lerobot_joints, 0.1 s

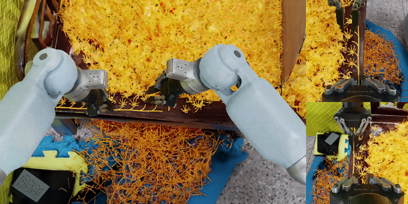R joints -30 71 -5 80 -21 -33 -66, 504 9 48, 12 55 -83, 98 -20 1, 18. L joints 5 -58 42 -67 2 14 66, 500 105 10, -7 -34 -94, -98 20 -1, 3. Camera 114 58 1286, 29 -5 -96, -17 -99 0
{"right_j1.pos": -30.3, "right_j2.pos": 71.4, "right_j3.pos": -4.8, "right_j4.pos": 79.8, "right_j5.pos": -20.9, "right_j6.pos": -33.2, "right_j7.pos": -66.3, "right_grip.pos": 18, "left_j1.pos": 5.0, "left_j2.pos": -57.6, "left_j3.pos": 41.6, "left_j4.pos": -66.8, "left_j5.pos": 2.2, "left_j6.pos": 14.3, "left_j7.pos": 66.4, "left_grip.pos": 3}

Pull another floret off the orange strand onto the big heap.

{"right_j1.pos": -24.6, "right_j2.pos": 73.3, "right_j3.pos": -7.2, "right_j4.pos": 78.2, "right_j5.pos": -24.2, "right_j6.pos": -35.1, "right_j7.pos": -66.5, "right_grip.pos": 0, "left_j1.pos": 5.0, "left_j2.pos": -57.6, "left_j3.pos": 41.6, "left_j4.pos": -66.8, "left_j5.pos": 2.2, "left_j6.pos": 14.3, "left_j7.pos": 66.4, "left_grip.pos": 0}
